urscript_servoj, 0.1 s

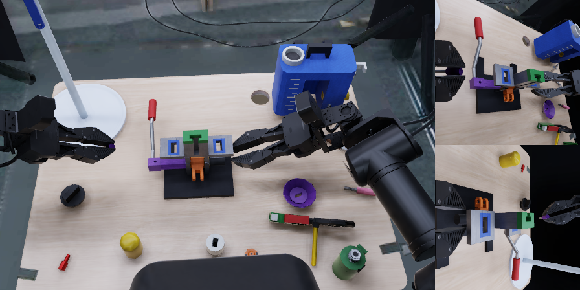R joints -36 -32 33 -69 -18 4 75, 521 -73 72, 0 88 -47, 100 0 0, 26. L joints -72 68 -82 -91 37 2 -49, 514 205 137, 27 -69 -67, -96 -11 -27, 12. Camera 19 0 906, 54 -3 -84, -5 -100 0
servoj([-0.6265, -0.5638, 0.5806, -1.2116, -0.3092, 0.0735, 1.3149]) # right
rq_move(193) # right
servoj([-1.2578, 1.1903, -1.4330, -1.5964, 0.6437, 0.0336, -0.8606]) # left
rq_move(228) # left

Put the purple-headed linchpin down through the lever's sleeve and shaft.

rq_move(189) # right
servoj([-1.1757, 1.2107, -1.4226, -1.6351, 0.7828, 0.0146, -0.6932]) # left
rq_move(255) # left
